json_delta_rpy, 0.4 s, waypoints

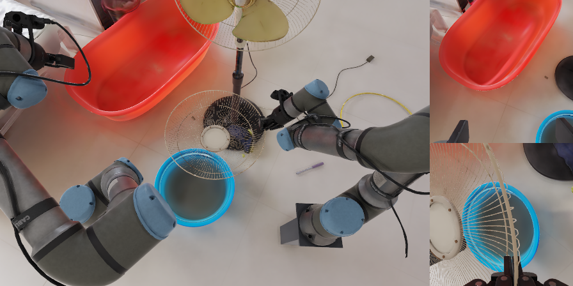R 372 -193 515, -9 52 -85, 15 -84 -53, 4. L 373 474 884, 50 0 -87, -2 -100 -1, 88. Camera -158 -13 1544, 41 1 -91, 4 -100 1

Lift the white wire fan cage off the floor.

{"right": {"position": {"x": -43.1, "y": 75.3, "z": 53.9}, "rotation": {"roll": -0.1, "pitch": 0.0, "yaw": -11.4}, "grip": 0.00}, "left": {"position": {"x": 0.0, "y": 0.0, "z": 0.1}}}
